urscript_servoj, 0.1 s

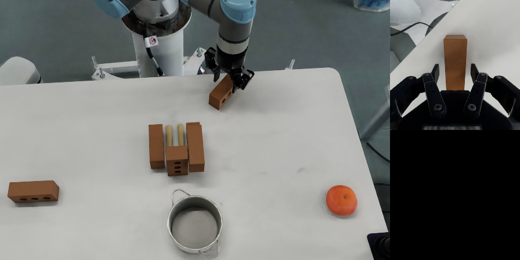R joints 166 -89 -135 -46 90 -90, 224 329 57, 1 -1 -100, 24 97 0, 59. Camera 842 485 973, -43 -17 -88, -40 92 2
servoj([2.8891, -1.5534, -2.3589, -0.7952, 1.5733, -1.5784])
rq_move(83)

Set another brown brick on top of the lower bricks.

servoj([2.8895, -1.5952, -2.3818, -0.7287, 1.5730, -1.5770])
rq_move(86)
